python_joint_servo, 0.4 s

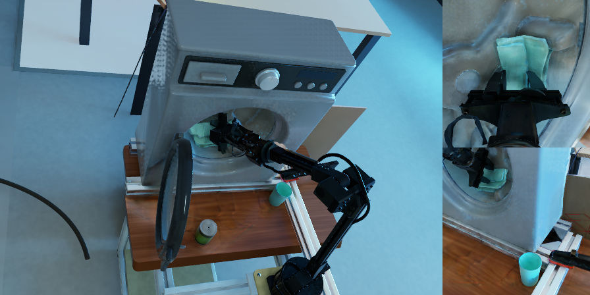R joints 21 10 24 -34 10 -46, 395 130 162, 73 13 -68, -67 -7 -74, 27. Camera -203 497 918, 54 -37 -75, -21 -93 31
arm.servo_j([0.370, 0.173, 0.418, -0.591, 0.182, -0.795])
arm.gripper.move(0.027)

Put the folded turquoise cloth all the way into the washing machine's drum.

arm.servo_j([0.391, -0.053, 0.525, -0.211, 0.328, -1.145])
arm.gripper.move(0.029)
